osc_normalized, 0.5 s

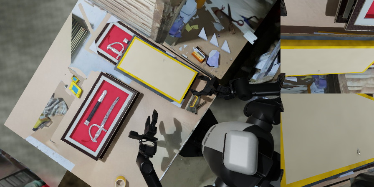R 272 -289 119, 71 0 -70, -7 -100 -7, 92. L 434 33 196, 29 -78 -55, -3 -58 81, 92. Camera 555 17 1343, 1 -5 -100, -87 -49 2

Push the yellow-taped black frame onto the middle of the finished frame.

[-0.040, 0.161, -0.270, -0.088, -0.005, 0.003, -1.00, -0.085, 0.213, 0.028, 0.000, 0.000, 0.000, -1.00]
